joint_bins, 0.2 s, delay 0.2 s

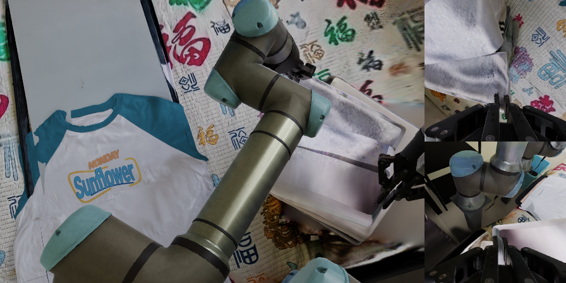R joints 34 -98 104 -63 -88 -10, 266 -389 309, -29 48 -83, 73 67 14, 9. L joints 42 -54 60 -116 -105 -4, 598 -317 303, 4 -41 -91, 72 64 -26, 10. Camera 91 35 1300, 37 -11 -92, -29 -96 0

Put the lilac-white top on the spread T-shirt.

133 129 127 130 128 129 0 130 125 133 128 128 127 0
